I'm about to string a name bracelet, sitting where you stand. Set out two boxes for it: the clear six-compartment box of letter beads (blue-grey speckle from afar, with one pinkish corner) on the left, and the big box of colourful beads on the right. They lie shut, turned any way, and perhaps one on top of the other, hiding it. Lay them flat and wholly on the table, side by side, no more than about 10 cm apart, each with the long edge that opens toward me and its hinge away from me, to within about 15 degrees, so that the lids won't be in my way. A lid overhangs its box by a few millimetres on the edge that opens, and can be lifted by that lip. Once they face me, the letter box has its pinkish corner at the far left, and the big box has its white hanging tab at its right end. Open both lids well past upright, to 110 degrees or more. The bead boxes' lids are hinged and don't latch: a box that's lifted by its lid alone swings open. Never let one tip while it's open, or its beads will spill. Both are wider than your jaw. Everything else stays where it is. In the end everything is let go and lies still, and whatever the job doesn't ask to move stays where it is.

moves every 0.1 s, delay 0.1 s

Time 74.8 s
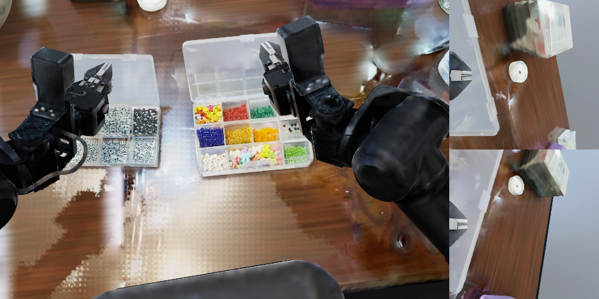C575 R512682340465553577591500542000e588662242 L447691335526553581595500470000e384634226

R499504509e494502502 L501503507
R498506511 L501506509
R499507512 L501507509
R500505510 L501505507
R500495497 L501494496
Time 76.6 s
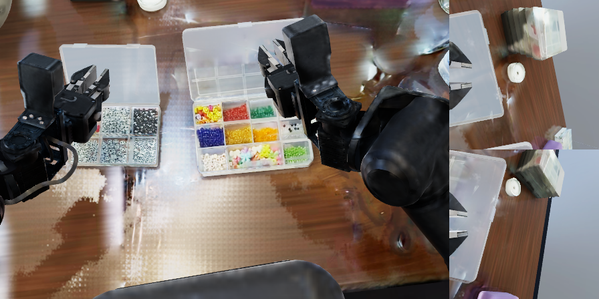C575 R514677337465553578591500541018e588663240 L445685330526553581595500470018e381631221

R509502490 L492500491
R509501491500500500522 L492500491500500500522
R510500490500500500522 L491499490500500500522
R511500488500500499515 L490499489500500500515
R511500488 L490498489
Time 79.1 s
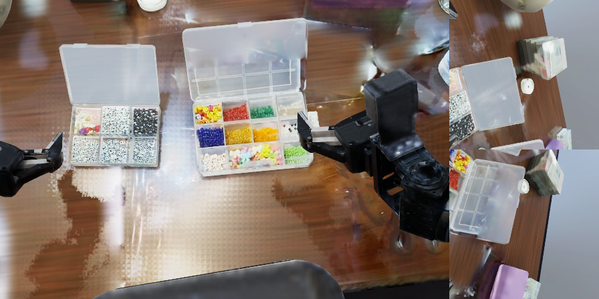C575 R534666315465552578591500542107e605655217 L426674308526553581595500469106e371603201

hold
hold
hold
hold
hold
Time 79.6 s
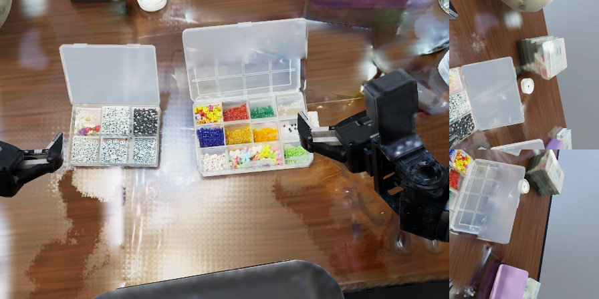C575 R534666315465552578591499542107e605655217 L426674308526553581595500469106e371603201

hold
hold
hold
hold
hold
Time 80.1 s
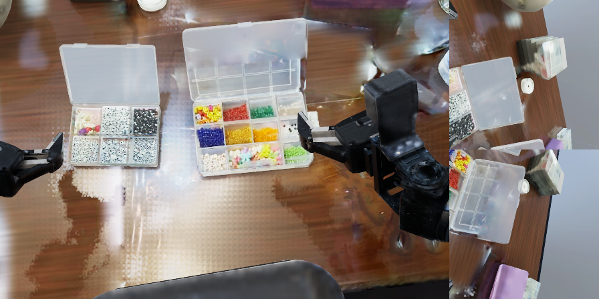C575 R534666315465552578591499542107e605655217 L426674308526553581595500469106e371603201

done
